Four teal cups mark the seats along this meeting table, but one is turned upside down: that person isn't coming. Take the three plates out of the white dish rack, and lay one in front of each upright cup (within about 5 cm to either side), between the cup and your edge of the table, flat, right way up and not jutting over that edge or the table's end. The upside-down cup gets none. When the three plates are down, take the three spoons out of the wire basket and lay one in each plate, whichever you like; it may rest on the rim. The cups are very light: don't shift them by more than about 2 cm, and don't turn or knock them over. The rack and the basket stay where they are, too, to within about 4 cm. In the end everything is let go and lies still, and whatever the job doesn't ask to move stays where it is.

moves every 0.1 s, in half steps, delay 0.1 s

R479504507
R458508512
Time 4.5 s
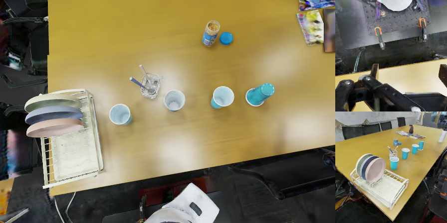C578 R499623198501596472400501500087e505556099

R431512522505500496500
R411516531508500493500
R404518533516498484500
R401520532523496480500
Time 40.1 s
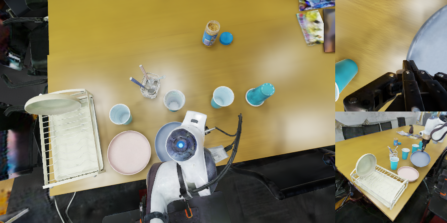C578 R527682259520598509413522456004e504551159

R526570538484496533496
R522572535482496534496
R517568530481496530496
R514564527483496529496
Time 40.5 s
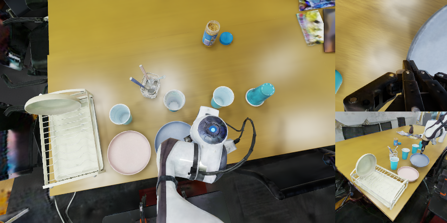C578 R530692261502600502411502455004e506555170

R508556525485496524496
R507550521488498521496
R507542519489498517496
R504536518492498513496
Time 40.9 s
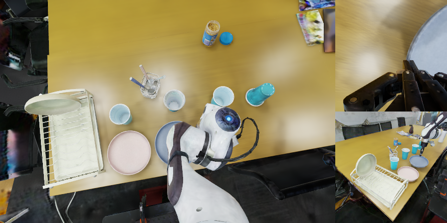C578 R530700263491599496412490454004e509560178

R505524515493498511496
R505520513494498508496
R504518511496498508496
R506514511498498505496
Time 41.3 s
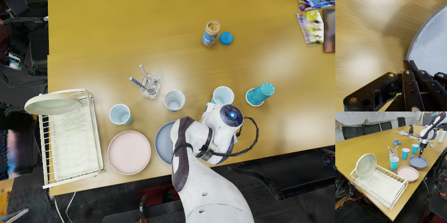C578 R530703264487599494412485454004e510562182

R505516509
R505516509497500503497
R505516509
R505518509
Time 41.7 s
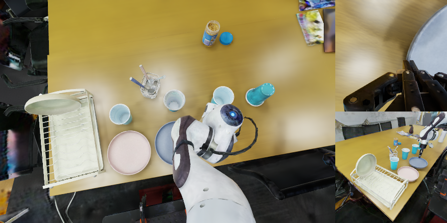C578 R530705264486599493412484454004e511563184

R507514508
R508510510
R508506510
R508502510
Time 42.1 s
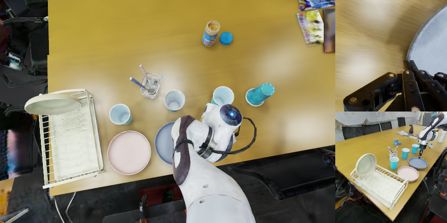C578 R530706263486599492412484455004e511564185

R508502510
R508502510
R507502508
R504504505
